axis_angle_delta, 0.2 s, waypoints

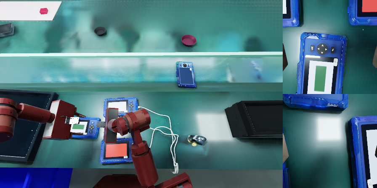R 494 11 118, 21 42 -88, 97 -2 22, 74. L 476 116 179, 2 -34 -94, -100 -6 0, 74. Camera 354 -176 767, 43 2 -90, 1 -100 -2

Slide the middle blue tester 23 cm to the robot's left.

done
